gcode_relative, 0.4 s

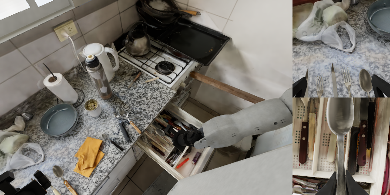R 251 -271 -73, 39 7 -92, 24 -97 2, 13. L 490 300 157, 79 9 -60, 1 -99 -14, 89. Base. Head -43 58. Camera 184 0 745, 40 -36 -84, -68 -73 0

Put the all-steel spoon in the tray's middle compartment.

T1 G91 G1 X53.2 Y28.0 Z-32.0 A1.2 B-0.2 C-5.6 S0.0
